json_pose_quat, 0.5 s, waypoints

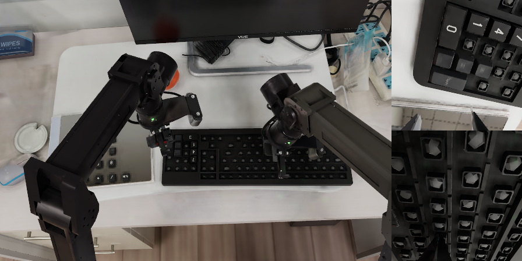R 317 -91 25, 0 24 -97, -100 2 0, 0. L 349 155 60, -7 -1 -100, -95 -30 7, 44. Camera 5 7 867, 40 7 -91, 0 -100 -8
{"right": {"position": [0.317, -0.091, 0.025], "rotation": [0.086, -0.694, 0.709, 0.087], "gripper": 0.000}, "left": {"position": [0.349, 0.155, 0.060], "rotation": [0.023, 0.807, -0.590, -0.024], "gripper": 0.044}}

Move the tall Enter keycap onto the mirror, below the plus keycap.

{"right": {"position": [0.315, -0.087, 0.017], "rotation": [0.083, -0.698, 0.705, 0.094]}, "left": {"position": [0.353, 0.137, 0.056], "rotation": [0.024, 0.712, -0.701, -0.034], "gripper": 0.045}}
